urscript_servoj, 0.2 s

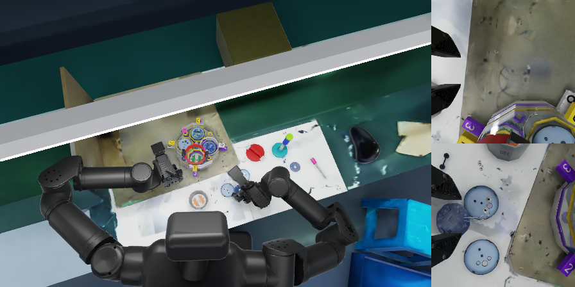R joints -23 -54 37 -128 -109 79 -54, 291 -152 63, 19 21 -96, 71 -71 -2, 49. L joints 95 125 72 -134 163 -19 75, 307 143 97, -1 0 -100, 47 -88 -1, 40. Camera 76 -48 1329, 32 1 -95, 6 -100 1
servoj([-0.4086, -0.9341, 0.6492, -2.2400, -1.9078, 1.3829, -0.9509]) # right
rq_move(140) # right
servoj([1.6643, 2.1887, 1.2562, -2.3340, 2.8501, -0.3386, 1.3126]) # left
rq_move(159) # left

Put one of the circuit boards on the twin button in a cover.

servoj([-0.7122, -0.7269, 1.0155, -1.9501, -2.3057, 1.3395, -1.3961]) # right
rq_move(150) # right
servoj([1.6528, 2.1382, 1.2414, -2.3328, 2.8392, -0.2877, 1.2984]) # left
rq_move(158) # left
